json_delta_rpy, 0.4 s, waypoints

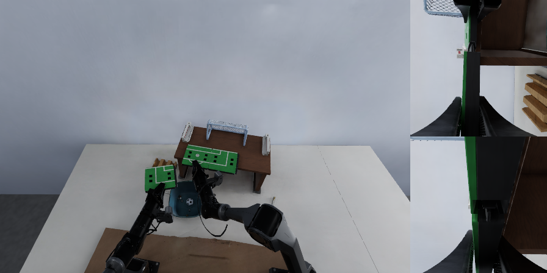R 408 104 222, 94 34 0, 0 0 -100, 14. L 274 228 239, 97 -22 -9, -8 2 -100, 14. Camera -93 33 987, 66 4 -75, 7 -100 1

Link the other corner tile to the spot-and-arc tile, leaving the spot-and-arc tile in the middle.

{"right": {"position": {"x": -10.9, "y": -74.0, "z": -0.8}, "rotation": {"roll": 0.1, "pitch": 0.0, "yaw": -0.2}, "grip": 0.00}, "left": {"position": {"x": -9.2, "y": -87.1, "z": -10.7}, "rotation": {"roll": -0.5, "pitch": -4.9, "yaw": -19.7}, "grip": 0.00}}
